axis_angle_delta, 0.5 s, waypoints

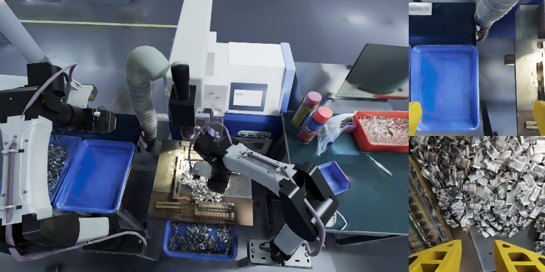R 205 -66 118, 0 -1 -100, 98 -22 0, 27. L 280 327 353, 48 -1 -88, -1 -100 1, 94. Camera -85 -30 872, 55 3 -84, 7 -100 1

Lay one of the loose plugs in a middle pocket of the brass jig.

right position: -0.5 1.0 -1.9; rotation: -0.08 0.85 -0.52 0.6; gripper: 2.7
left position: 0.0 0.0 0.0
